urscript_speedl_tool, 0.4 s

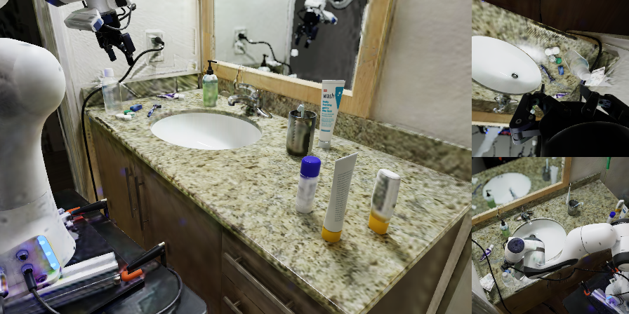R -380 188 1122, 15 95 28, -83 -3 56, 87. Camera 377, 1 43 90, 100 -2 0

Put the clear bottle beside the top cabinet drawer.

speedl(in_tool([0.062, 0.110, -0.020, 0.00, -0.02, -0.01]), a=5)
rq_move(0)
